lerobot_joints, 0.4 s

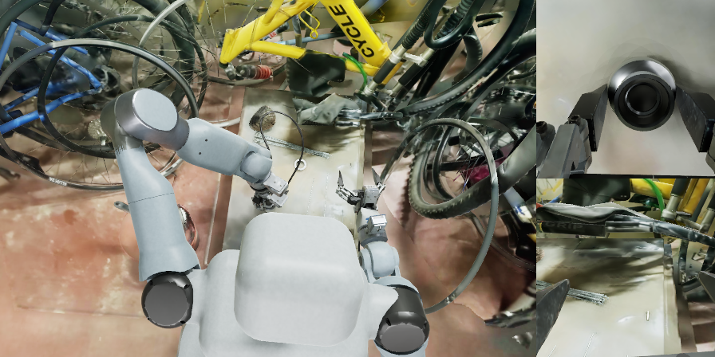R joints -101 71 31 128 16 -11 2, 422 -210 391, 96 15 -25, 16 -99 -1, 101. L joints 133 71 -65 -110 -52 20 25, 324 50 278, -8 -15 -98, -87 50 -1, 52. Camera -25 38 1526, 33 2 -94, 8 -100 1
{"right_j1.pos": -101.2, "right_j2.pos": 71.0, "right_j3.pos": 30.7, "right_j4.pos": 127.6, "right_j5.pos": 15.7, "right_j6.pos": -10.8, "right_j7.pos": 1.5, "right_grip.pos": 100, "left_j1.pos": 133.3, "left_j2.pos": 70.8, "left_j3.pos": -64.9, "left_j4.pos": -110.1, "left_j5.pos": -51.8, "left_j6.pos": 20.4, "left_j7.pos": 25.5, "left_grip.pos": 51}

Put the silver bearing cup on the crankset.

{"right_j1.pos": -101.2, "right_j2.pos": 71.0, "right_j3.pos": 30.7, "right_j4.pos": 127.6, "right_j5.pos": 15.7, "right_j6.pos": -10.8, "right_j7.pos": 1.5, "right_grip.pos": 100, "left_j1.pos": 129.3, "left_j2.pos": 69.7, "left_j3.pos": -65.6, "left_j4.pos": -112.1, "left_j5.pos": -52.9, "left_j6.pos": 20.5, "left_j7.pos": 27.8, "left_grip.pos": 39}
